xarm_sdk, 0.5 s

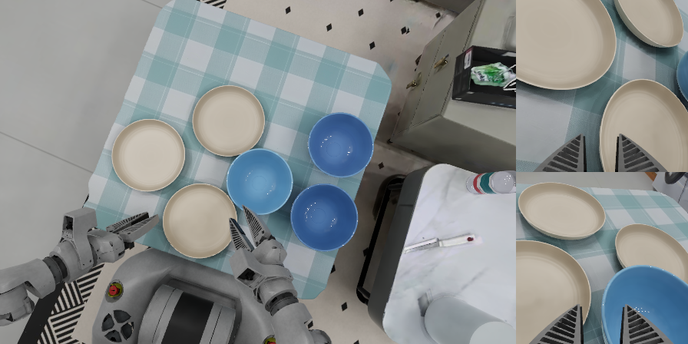R 482 -40 127, 50 55 -67, 86 -42 30, 38. L 400 182 72, 51 -37 -77, 14 -85 50, 29. Camera 526 -60 976, 9 2 -100, 32 -95 1
right.set_servo_cartesian([482.3, -40.3, 127.1, 156.3, -42.7, 80.8])
right.set_gripper_position(266)
left.set_servo_cartesian([400.0, 181.6, 71.9, 147.1, -22.7, 23.2])
left.set_gripper_position(206)

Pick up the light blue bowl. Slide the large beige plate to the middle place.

right.set_servo_cartesian([488.6, -32.2, 128.7, 155.8, -42.3, 81.8])
right.set_gripper_position(275)
left.set_servo_cartesian([401.6, 178.7, 66.9, 146.7, -21.2, 23.3])
left.set_gripper_position(208)
